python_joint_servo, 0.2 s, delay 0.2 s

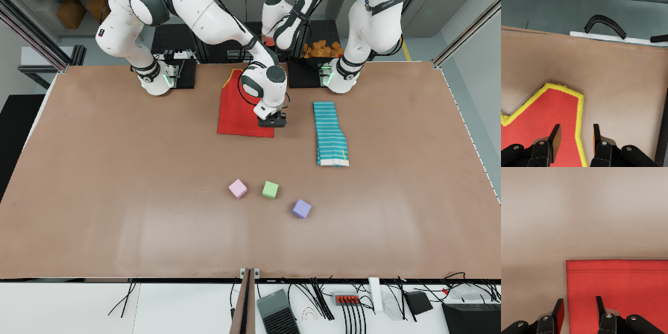R joints 71 43 -8 -89 11 133 61, 286 118 61, -4 3 -100, -4 -100 -3, 40. L joints -68 8 -31 -152 12 158 64, -84 116 64, -2 2 -100, -10 99 2, 39. Camera 824 29 937, -33 -2 -94, 0 100 -2
right.servo_j([1.242, 0.757, -0.145, -1.551, 0.196, 2.314, 1.056])
right.gripper.move(0.040)
left.servo_j([-1.185, 0.147, -0.549, -2.651, 0.204, 2.756, 1.109])
left.gripper.move(0.039)

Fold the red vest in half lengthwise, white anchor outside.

right.servo_j([1.273, 0.806, -0.174, -1.465, 0.163, 2.267, 1.118])
left.servo_j([-1.197, 0.155, -0.533, -2.647, 0.264, 2.770, 1.075])
left.gripper.move(0.040)
